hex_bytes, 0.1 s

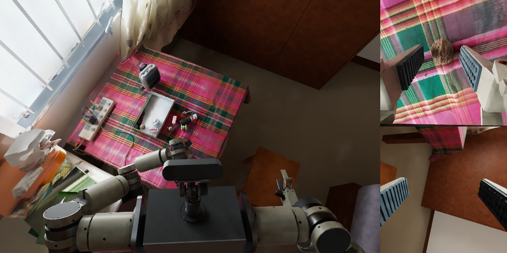R 458 1152 185, -3 39 92, -2 -92 39, 76. L -11 1215 318, 12 98 13, 71 0 -70, 43. Camera 1248, 1 93 36, 100 -1 0

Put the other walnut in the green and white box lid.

8008008008008008000007FF7FF8128008008006D6
